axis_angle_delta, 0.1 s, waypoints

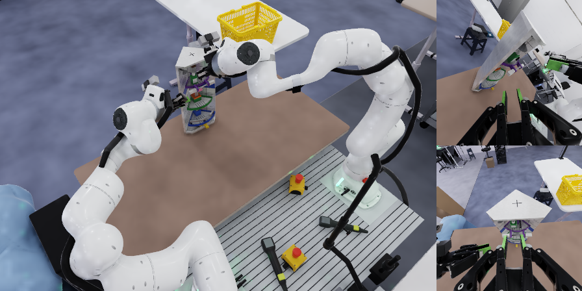R 558 25 395, 76 -2 -65, -2 -100 1, 36. L 552 132 299, 27 -84 -46, -42 -54 73, 30. Camera -274 578 1171, 50 -38 -78, -60 -80 0

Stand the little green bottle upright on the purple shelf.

done
